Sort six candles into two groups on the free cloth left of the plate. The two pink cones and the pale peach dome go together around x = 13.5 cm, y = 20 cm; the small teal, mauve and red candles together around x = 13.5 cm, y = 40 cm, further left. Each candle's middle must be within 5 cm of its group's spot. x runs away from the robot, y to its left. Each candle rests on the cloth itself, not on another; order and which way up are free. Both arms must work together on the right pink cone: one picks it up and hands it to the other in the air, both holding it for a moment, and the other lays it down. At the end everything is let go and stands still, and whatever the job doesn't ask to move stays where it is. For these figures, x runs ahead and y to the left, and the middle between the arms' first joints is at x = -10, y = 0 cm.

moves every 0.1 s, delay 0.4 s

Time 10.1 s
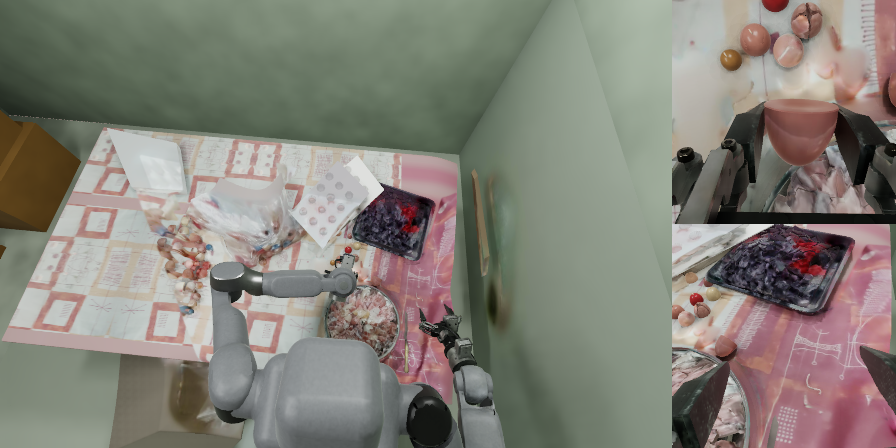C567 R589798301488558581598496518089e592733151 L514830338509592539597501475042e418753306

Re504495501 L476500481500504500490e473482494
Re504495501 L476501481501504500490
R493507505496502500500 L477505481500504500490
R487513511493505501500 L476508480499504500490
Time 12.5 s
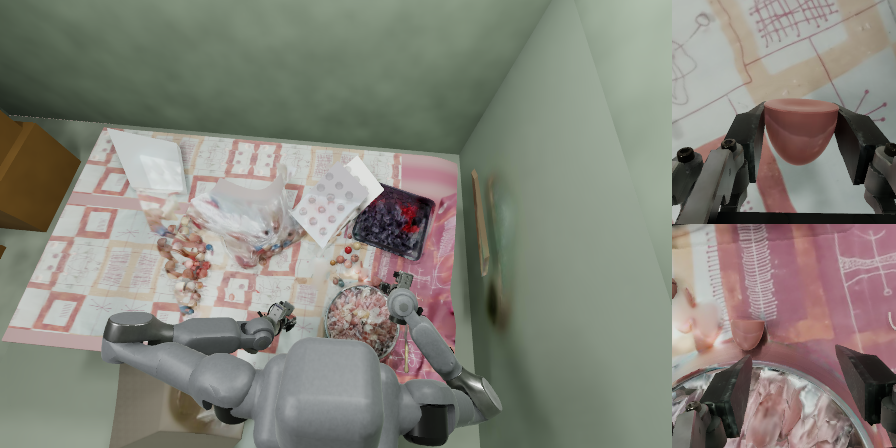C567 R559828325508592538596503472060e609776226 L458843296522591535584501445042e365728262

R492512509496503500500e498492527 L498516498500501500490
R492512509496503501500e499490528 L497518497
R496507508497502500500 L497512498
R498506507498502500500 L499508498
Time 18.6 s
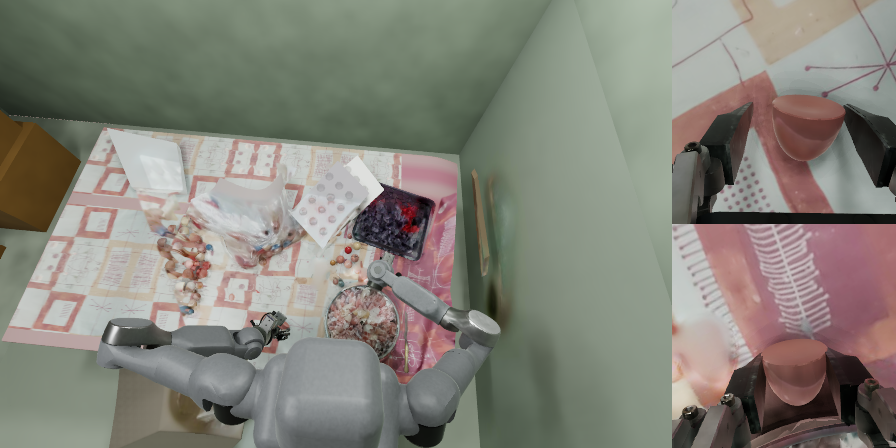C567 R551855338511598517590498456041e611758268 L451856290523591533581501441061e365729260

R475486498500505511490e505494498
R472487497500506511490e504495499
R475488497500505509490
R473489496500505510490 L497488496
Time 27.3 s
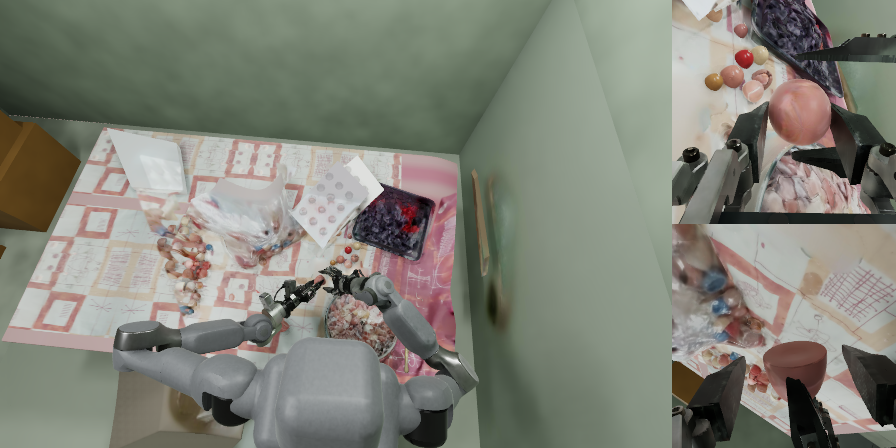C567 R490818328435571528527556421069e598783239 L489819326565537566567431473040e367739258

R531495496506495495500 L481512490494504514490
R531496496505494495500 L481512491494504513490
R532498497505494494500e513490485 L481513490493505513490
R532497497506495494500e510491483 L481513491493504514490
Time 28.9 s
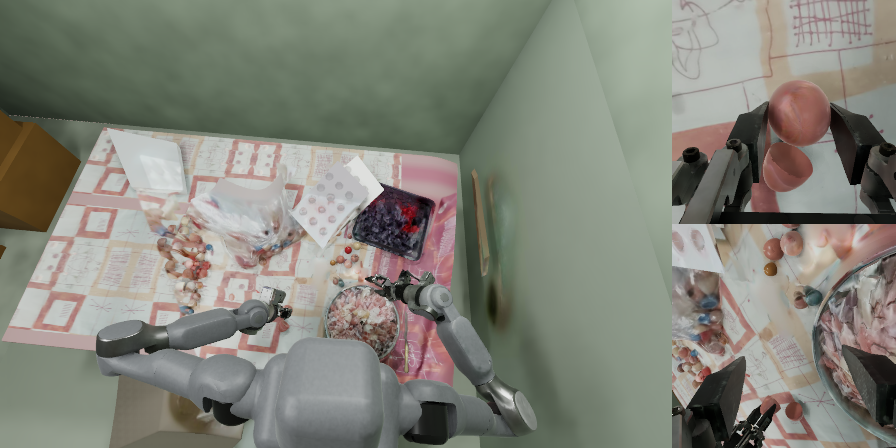C567 R537807321444576533560564453069e624760216 L454844301520596521595487471040e364731257

R524503495502496495500 L497517502498500505490
R519503496501497496500 L498511499
R518500497503497497500e511465498 L498509500e503498508
R520499498503498496500e513459499 L499509500e502496509
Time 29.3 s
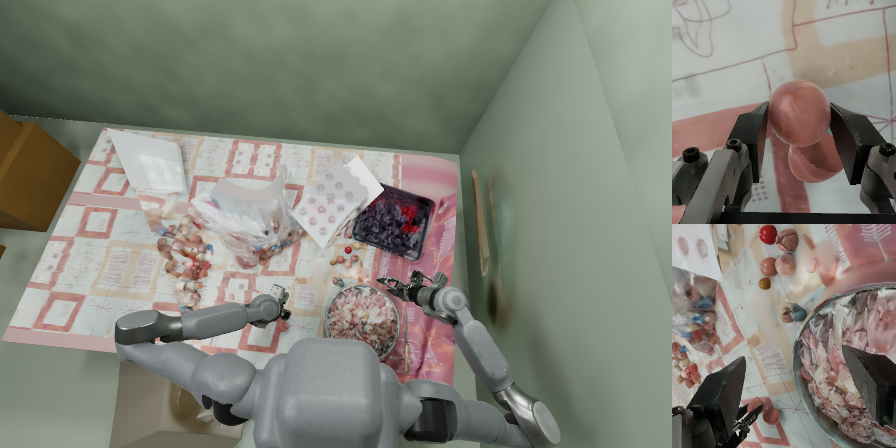C567 R548806320446576535567565464069e630747212 L451851299505599512594499466039e369738265

R516503496501498496500 L499505503
R512502498501498498500 L499502502501500500521
R511501498501499498500e505478501 L500500502501500500521
R510500500502499498500e506474503 L499500501500500500518
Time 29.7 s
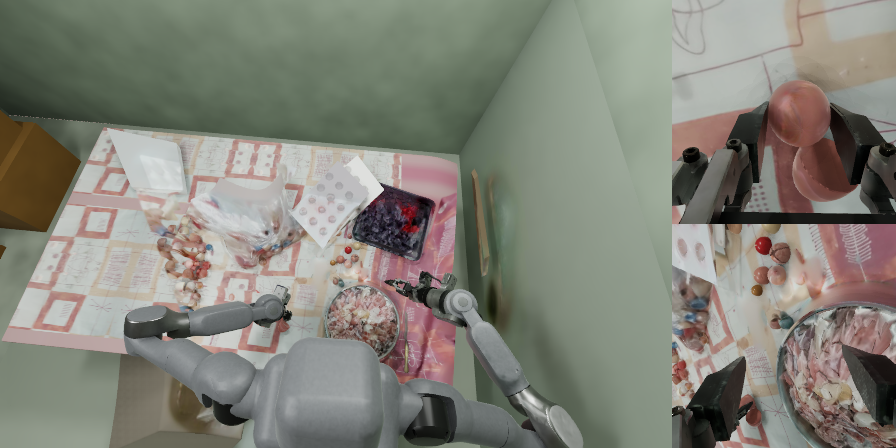C567 R554805320447576536571564470069e634736210 L450856299503599510594501466039e371741268

R510502497501498497500 L499500500500500500507e501493507
R508502497 Le501492509
R508501499501500499500e502489500
R508501500501499499500e503486501
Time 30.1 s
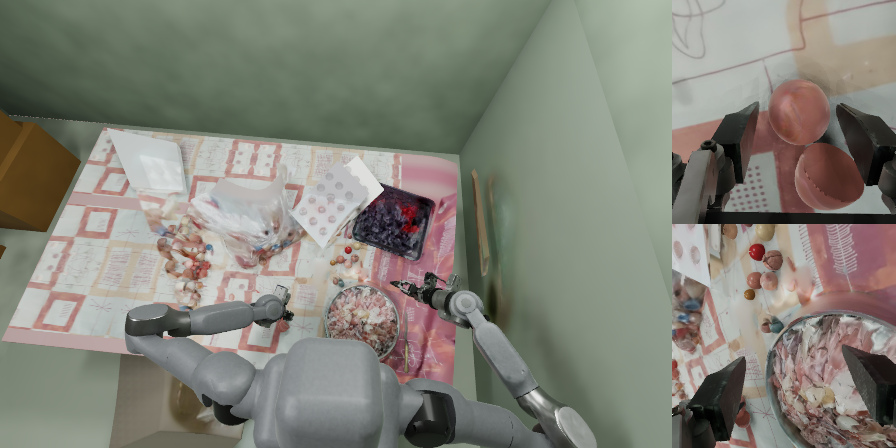C567 R560805319449577537574562474069e636727209 L450857299502599511594501466055e372740270

R507502498 L502499501
R505501499 L502499501
R503500501
R502501501e501495502
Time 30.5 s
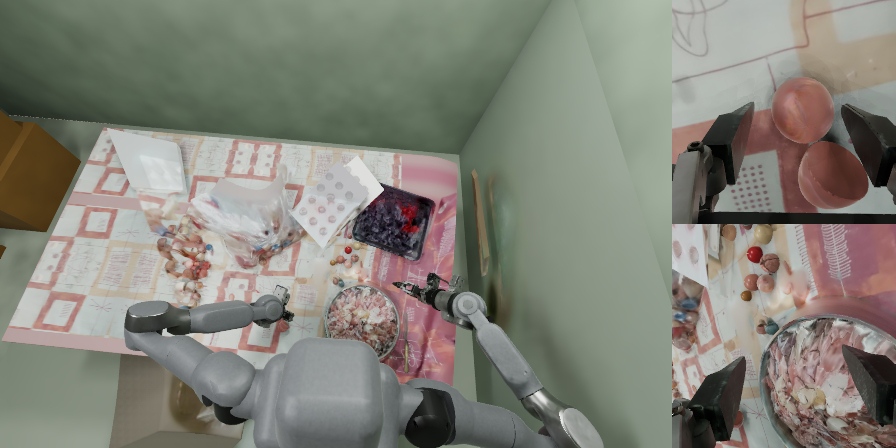C567 R562805318449578537575561476069e637723209 L449857299502599511594502466059e372738272

R502501500
R502501500
hold
hold
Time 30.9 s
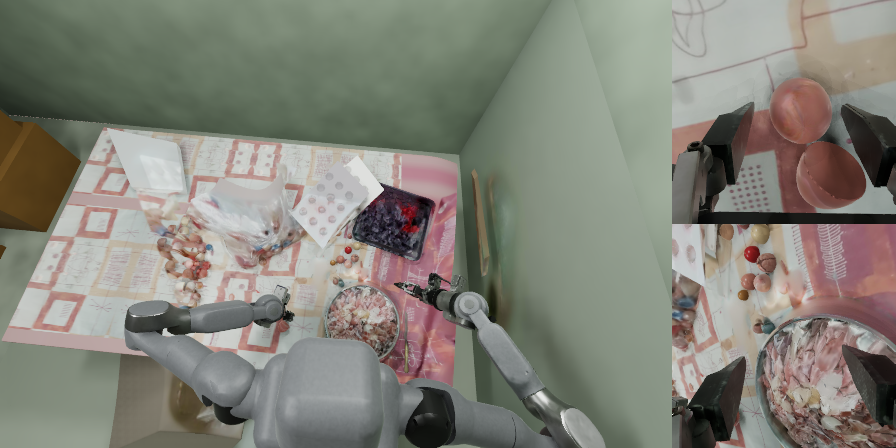C567 R563805318449578537576561476069e637722209 L450857299502599511594502466059e372738272

L499486499500501499500
L499472497500503499500
L510465509502509498500
L524464520503514496500
L532465531504516496500
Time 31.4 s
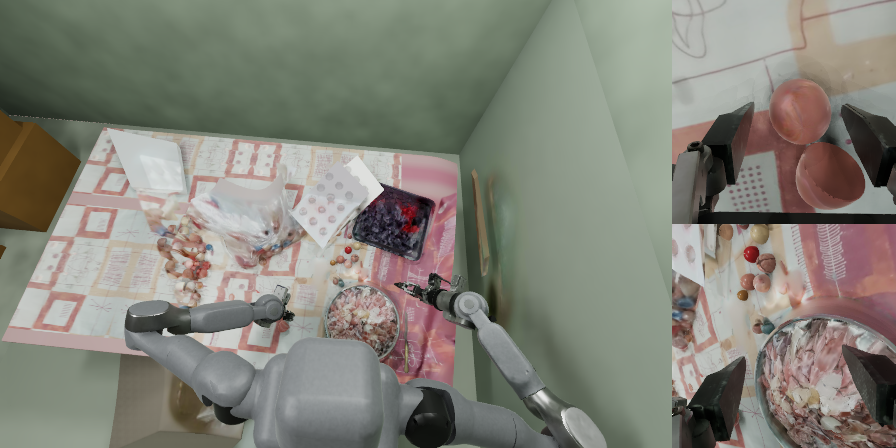C567 R563805318449578537576561476069e637721209 L450856299503599511594501466059e372738272

L536466534504517496500e512487528
L532472531504514496495e514476534
L522479527504511498495
L517486522503510499500
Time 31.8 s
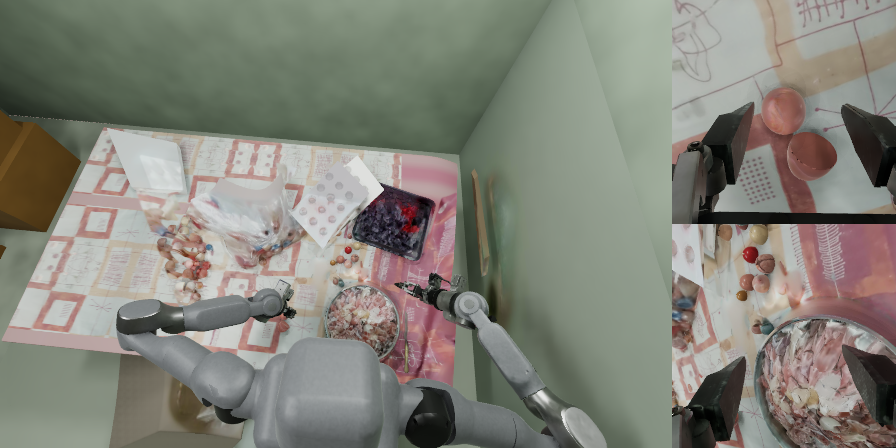C567 R564805318449578537576560476069e637721209 L454845302507599511589499455059e370733271

L518488522502510498500e517472527
L517493522502510499500e518474526
L517495525503510499500
L518500523502509498500
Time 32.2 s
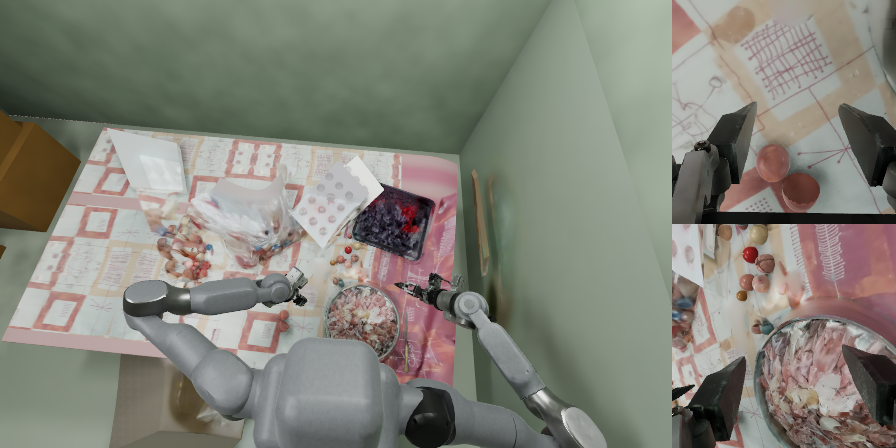C567 R564806318449578537576560476069e637721209 L469833315516598514576497435055e376725285

L518502523502509499500
L518506522502509499500e523487522
L518508522503509499500e524487521
L515511522503508499500
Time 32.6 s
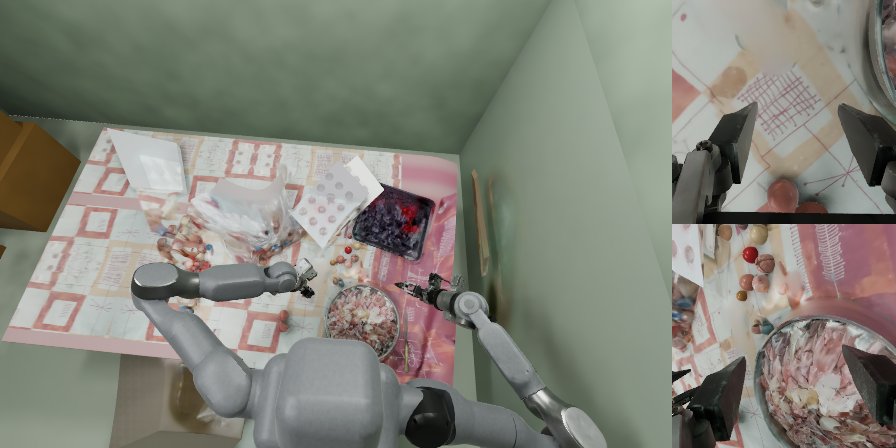C567 R564806318449578537576560476069e637721209 L478829323522597513565496424055e383717295

L516512521502508499500
L516514521501508499500e527492519
L517515520501508498500e531489519
L514514524503508499500
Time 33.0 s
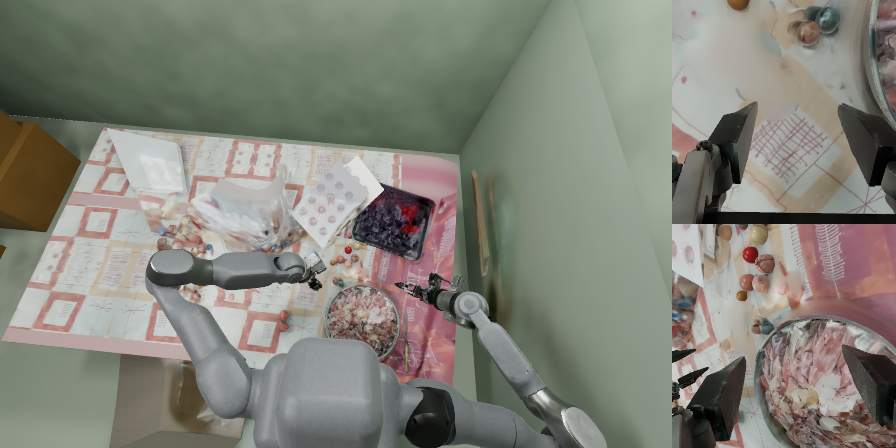C567 R564806318449578537576560476069e637721209 L487831331526596513554497416055e392713303

L514514523503508500500
L517514521502508499500e530497514
L517514520501508498500e531497513
L514514523502508499500
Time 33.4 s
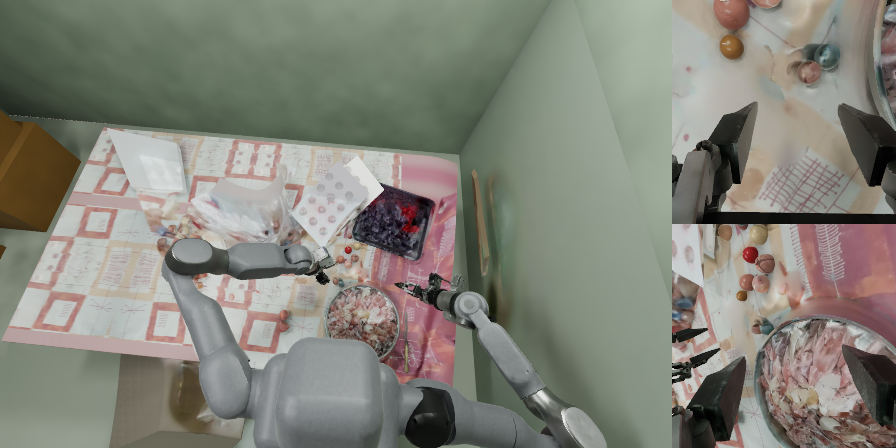C567 R564806318449578537576560476069e637721209 L495836339531594511542497409055e403711311

L514513523503508499500
L508510513501505500500
L506510510501503500500
L509510511501505499500
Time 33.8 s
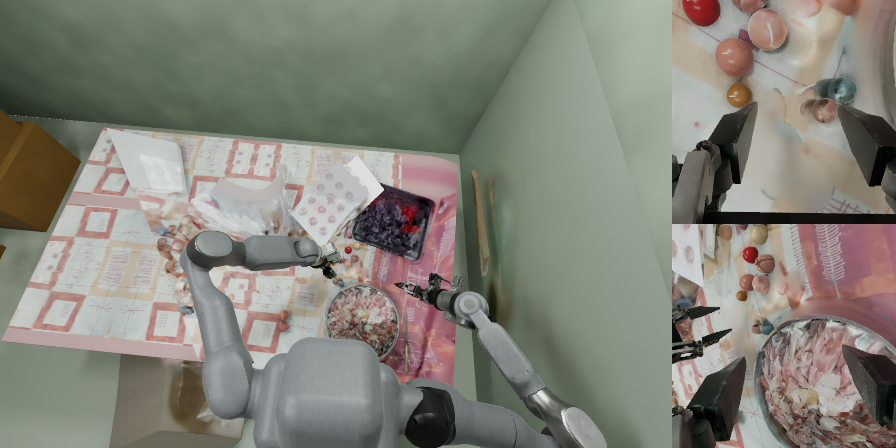C567 R564806318449578537576560476069e637721209 L504841346536593509530498404055e414711316

L510511509501505499500
L504508509
L503507506500502500500
L504507505
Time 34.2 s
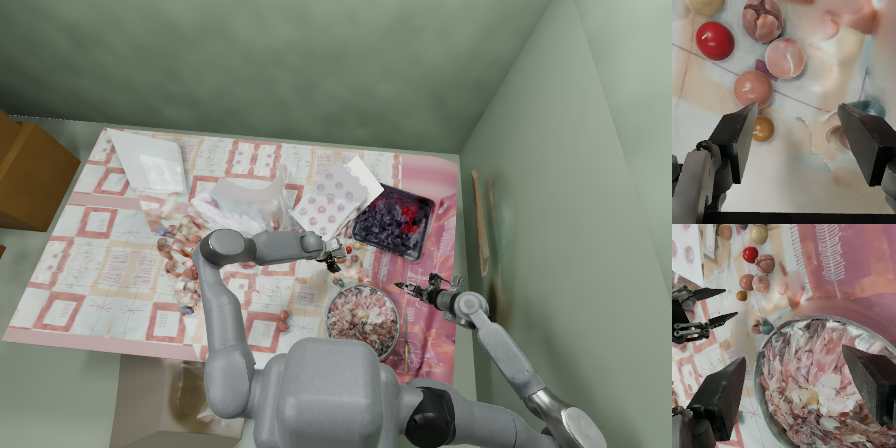C567 R564806318449578537576560476069e637721209 L508844352537592508523500403055e420713318

L503506505501502500500
L502506503
L502506503
L503505503500502500500
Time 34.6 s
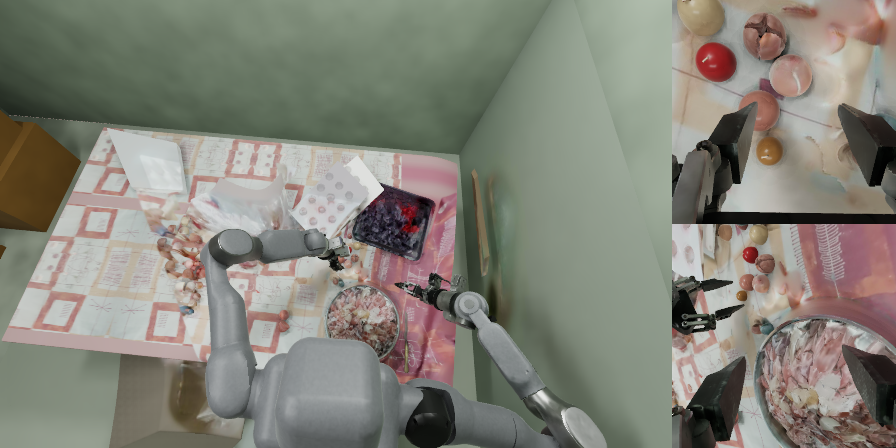C567 R564806318449578537576560476069e637721209 L512847355539592507517500401055e425715319

L503505503
L501505503e498511499
L499504501e496510498
L499502500
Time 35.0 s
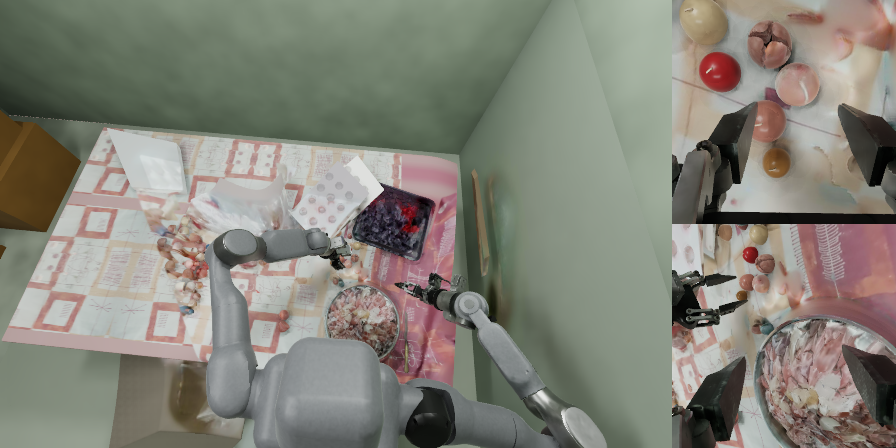C567 R564806318449578537576560476069e637721209 L514849356540592506514501401055e428717320

L498501501
L497501501
L498501501
hold
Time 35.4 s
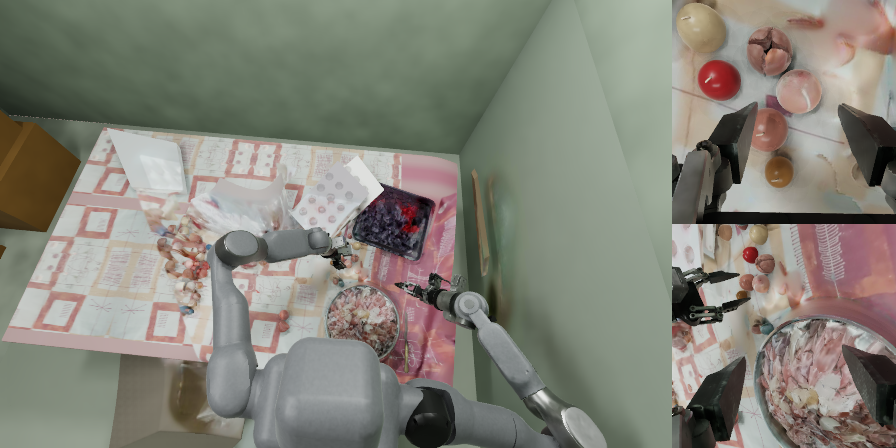C567 R564806318449578537576560476069e637721209 L515850357540591506513501401055e428719320

hold
hold
L504507498
L507512496
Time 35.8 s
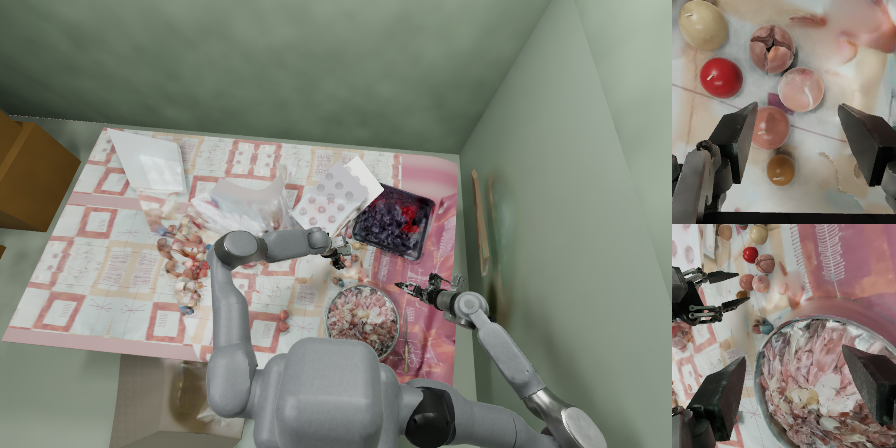C567 R564806318450578537576560476069e637721209 L515850357540592506513501401055e428720320

L507510495
L506508498
L506508501e501513498
L506508500e501515498
L505507499
L502505501
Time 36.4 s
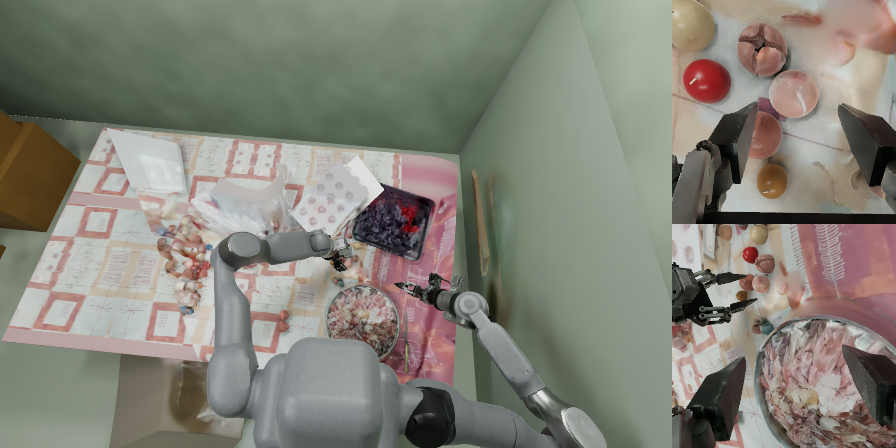C567 R564806318450578537576560476069e637721209 L517853356540592506513500401055e429723320

L503504500
L504504500
L504505500
L504505500e500510498
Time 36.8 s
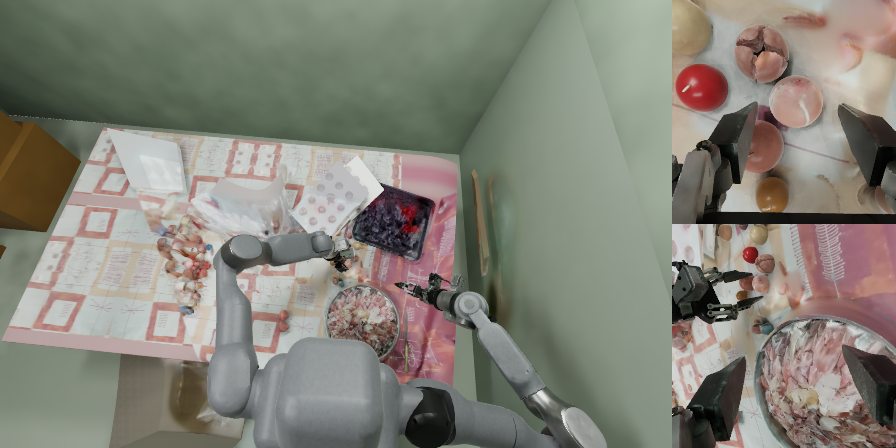C567 R564806318450578537576560476069e637721209 L518856356540592506514501401055e430727319

L503503499e498508498
L502501499
hold
hold
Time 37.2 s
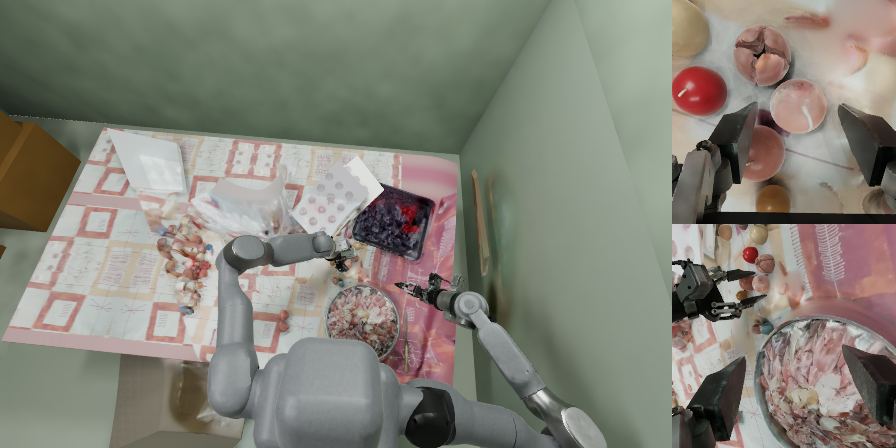C567 R564806318450578537576560476069e637721209 L519858356539592506513501401055e431728319

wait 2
L500500500500501500460
L500500500500501500460
L500500500500500500460
L500500500500500500466
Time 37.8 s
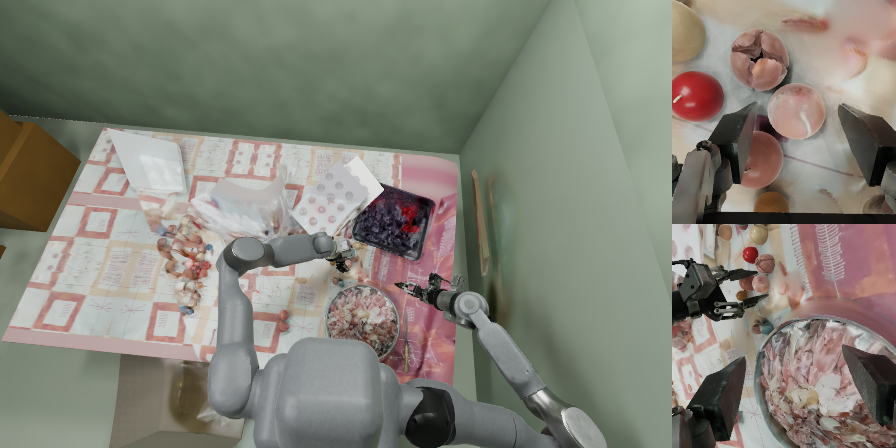C567 R564806318450578537576560476069e637721209 L520859356540592506513501401055e431730318

L500500500500500500466
L500500500500500500466
L500488500
L500476500
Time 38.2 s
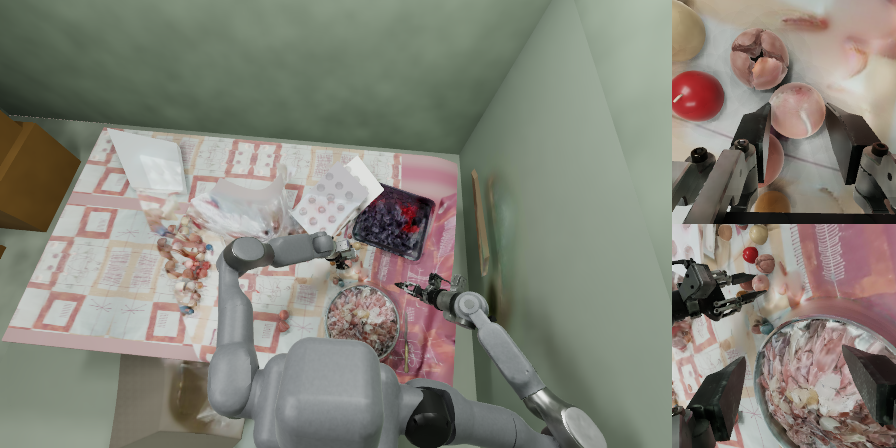C567 R564806318450578537576560476069e637721209 L519859356540592506513501401035e431730319

L494462492
L487456483
L478459471
L474463464
L475469463
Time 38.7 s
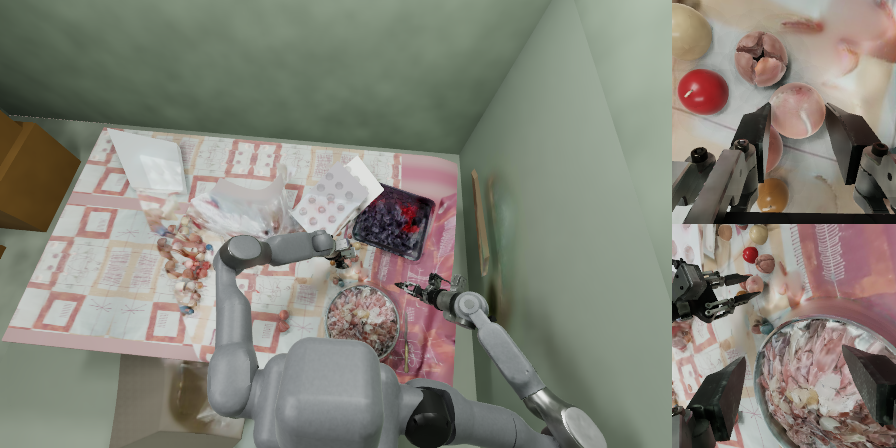C567 R564806318450578537576560476069e637721209 L518853356539592506513501401035e427726318

L478473466
L481479471
L482484475
L482489477e484481490
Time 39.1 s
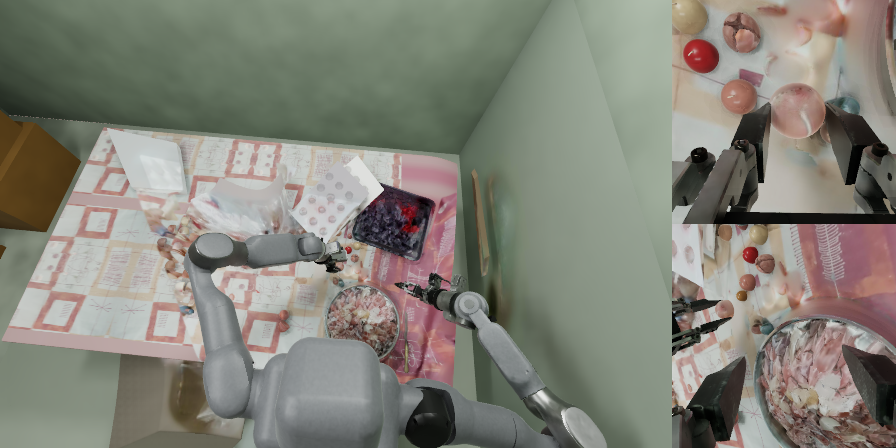C567 R564806318450578537576560476069e637721209 L508838346539592506514501401035e412715315

L482492478e486481490
L480496477
L480499476
L481502476
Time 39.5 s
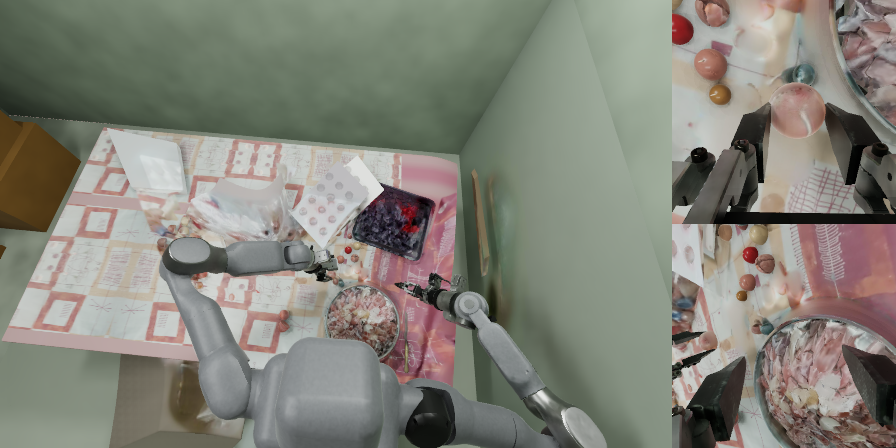C567 R564806318450578537576560476069e637721209 L500830335540592506513500401035e400708309

L482504477e487493490
L482507477e490494491
L481510478
L482511478
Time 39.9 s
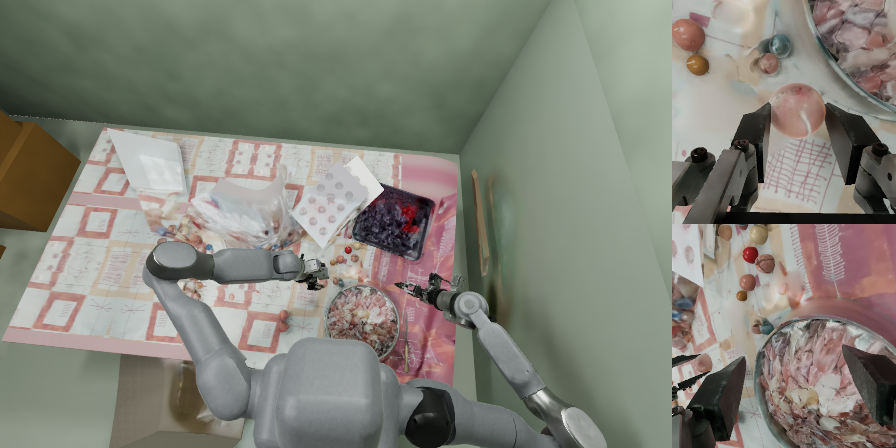C567 R564806318450578537576560476069e637721209 L491829326540592506513501401035e394704304

L483512478
L482513477
L482513477
L482512477
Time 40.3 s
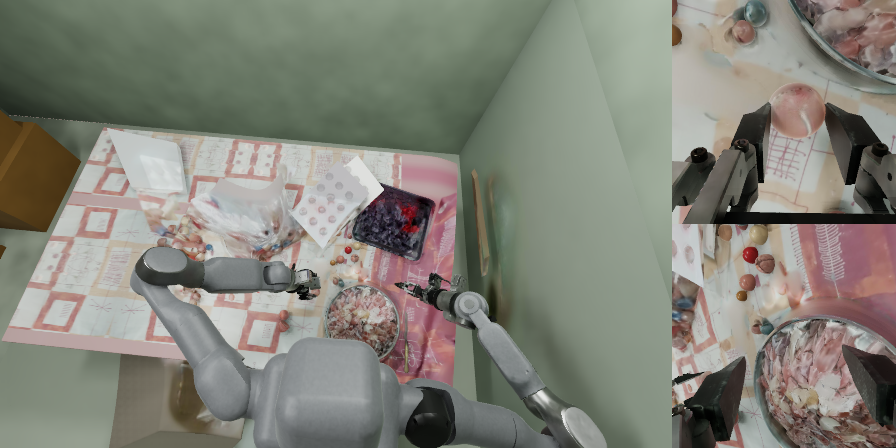C567 R564806318450578537576560476069e637721209 L484833318540592506513501401035e389703300

L482512477
L482513477
L482513477
L482512477
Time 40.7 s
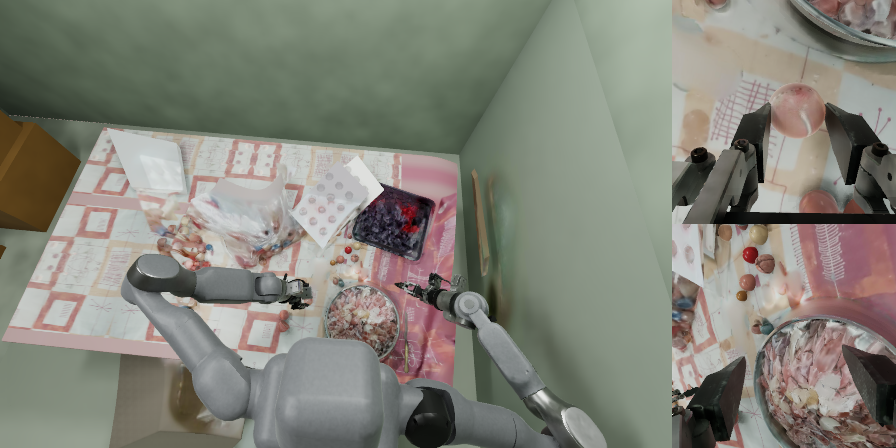C567 R564806318450578537576560476069e637721209 L476838310540592506513501401035e384705295

L483512478
L484514479e488510485
L485515481e489511486
L491510487
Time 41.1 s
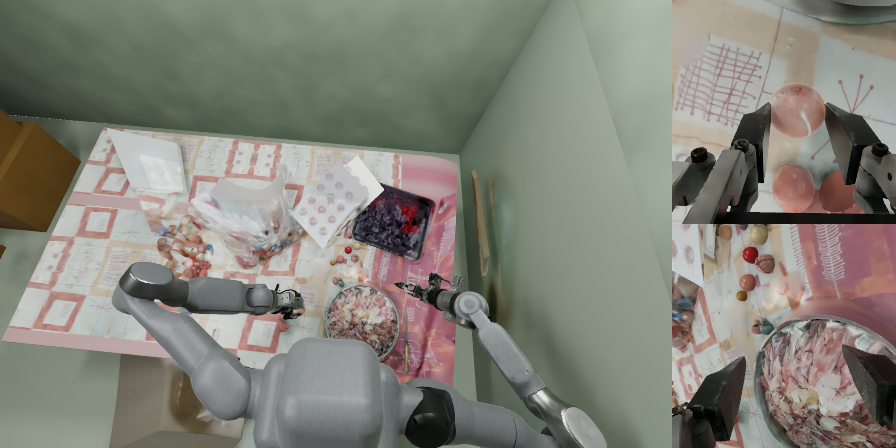C567 R564806318450578537576560476069e637721209 L469843302540592506513501401035e379707290

L496511495
L499513499
L499514499
L500511500
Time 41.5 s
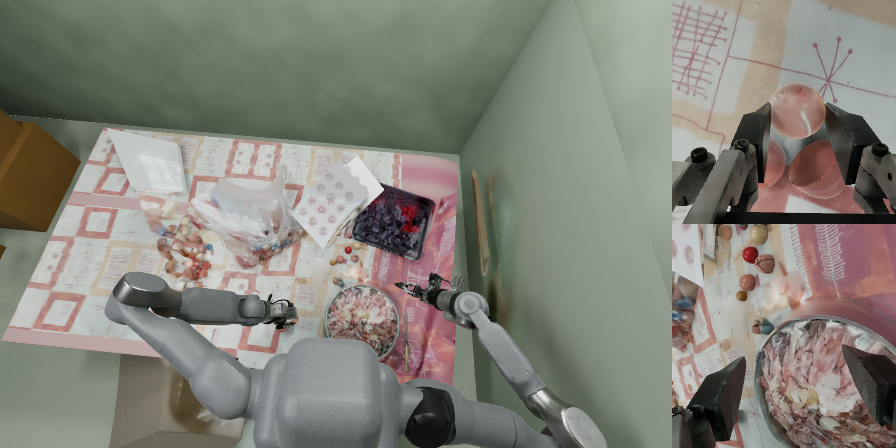C567 R564806318450578537576560476069e637721209 L463848294540592506512501401035e375710285

L500508501
L501506501
L501506501
L501506500
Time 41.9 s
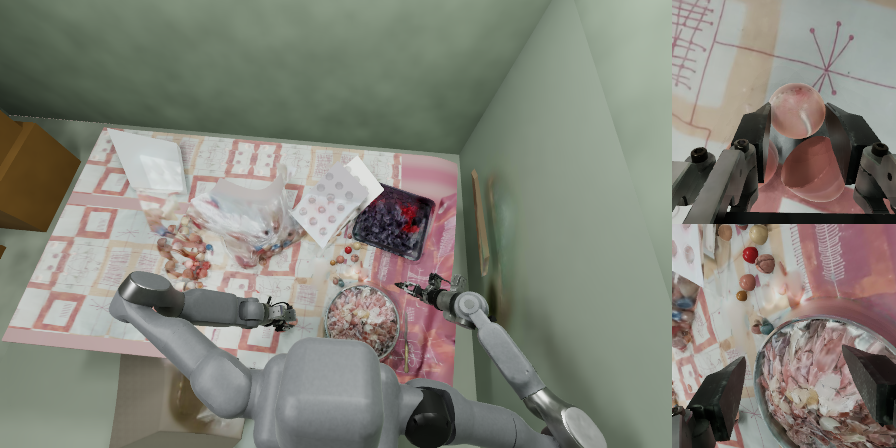C567 R564806318450578537576560476069e637721209 L462853293540592506513500401035e376713286

L501506501
L502506501
L501503501
L501501500500500500520e498503497
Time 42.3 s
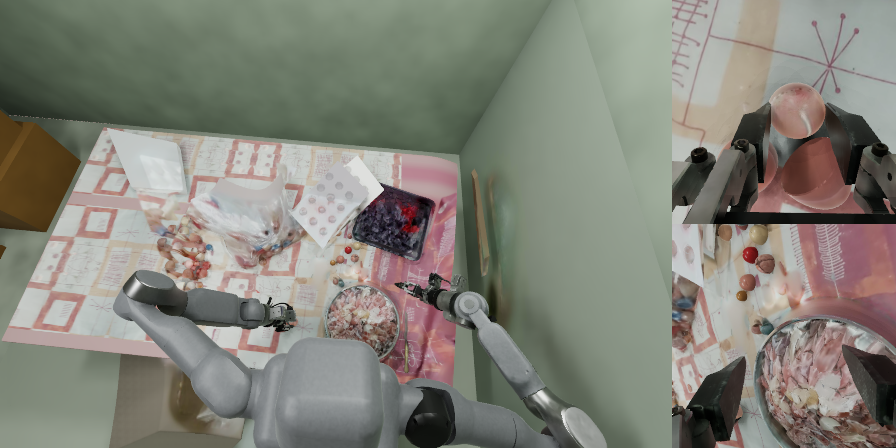C567 R564806318450578537576560476069e637721209 L461856293540592506513500401035e377715288

L501500501500500500520
L501500500500500500517
L500500500500500500506
hold
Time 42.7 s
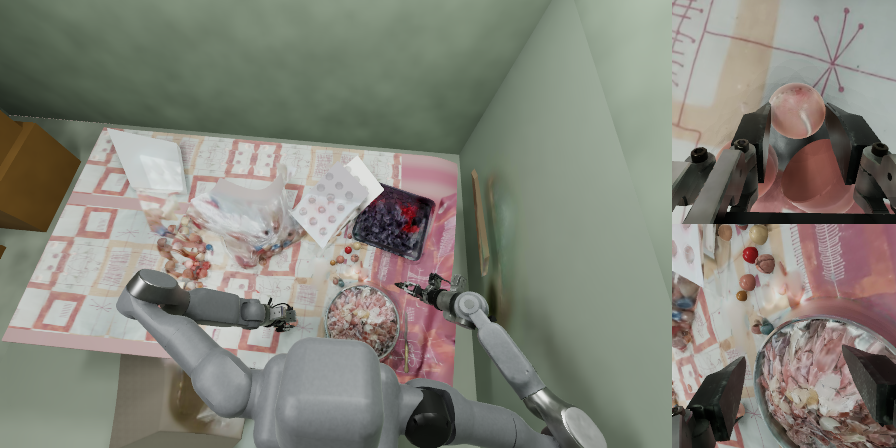C567 R564806318450578537576560476069e637721209 L462858293540592506513501401036e378716289

hold
hold
hold
hold
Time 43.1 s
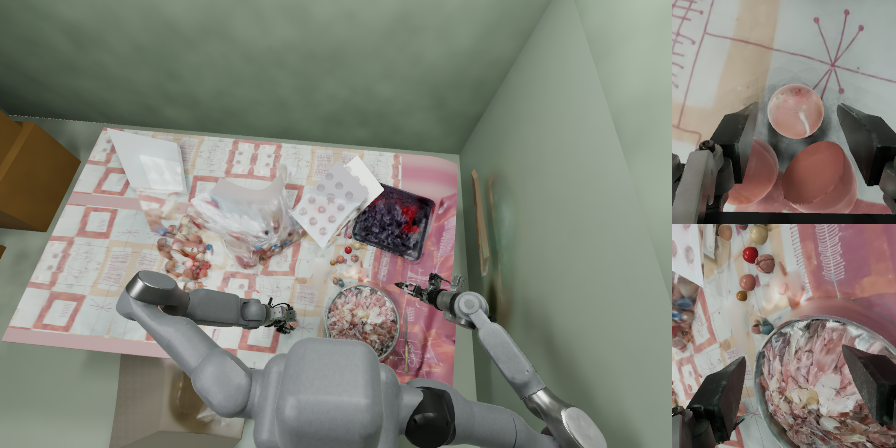C567 R564806318450578537576560476069e637721209 L462858293540592505513500401054e377716287

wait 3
L495488500
L490476499
L503467511501502502500
L519463522501504504500
L529465528501505503500e511487514
L529472527501505502500e514491517
L525480523501503501489
L522485523502503502489
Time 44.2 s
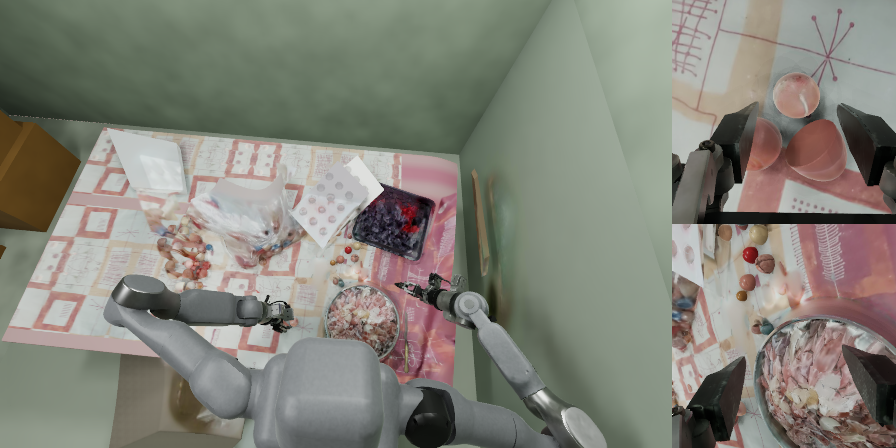C567 R564806318450578537576560476069e637721209 L460849295537593504511500401054e375711284

L520491521501502502492
L522493522501502502500
L520497522501503503500e531489527
L521500521500503502500e535488528
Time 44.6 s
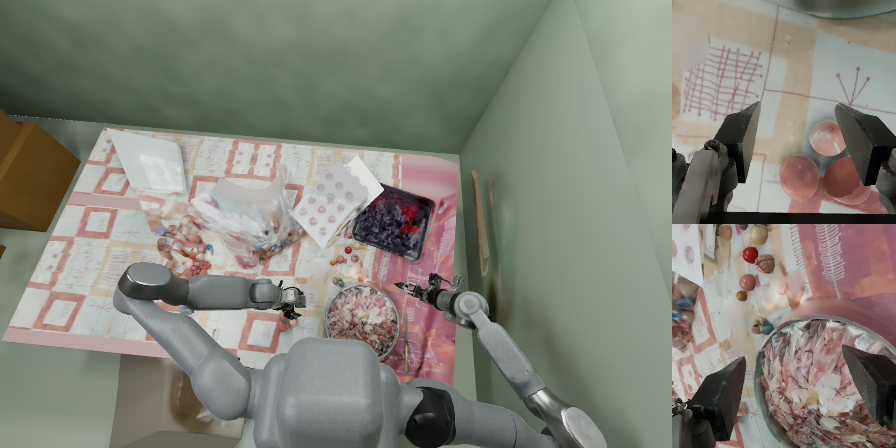C567 R564806318450578537576560476069e637721209 L470839303534594503506501400051e379707291

L518503524501503503500
L517506523501502503500
L520507521501502502500
L519509519500502502500e535498520
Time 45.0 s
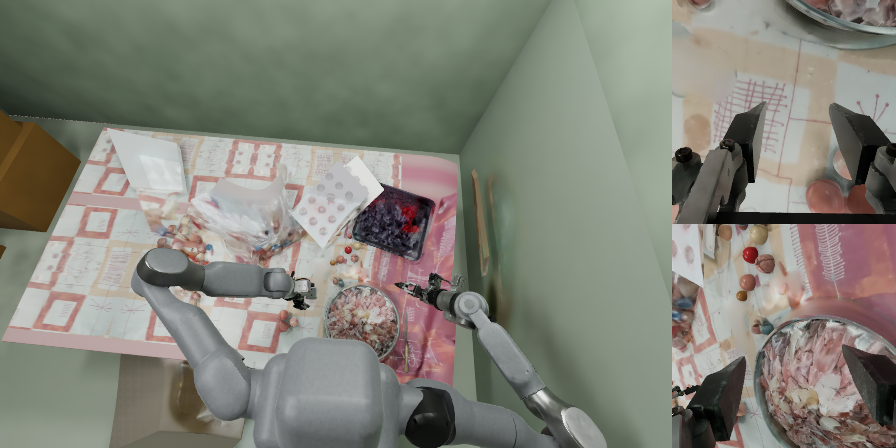C567 R564806318450578537576560476069e637721209 L479837312531595501502501400043e390705301

L519510520500502503500e538496519
L517510523501502503500
L517511522501502503500
L518512518500502503500e535502513
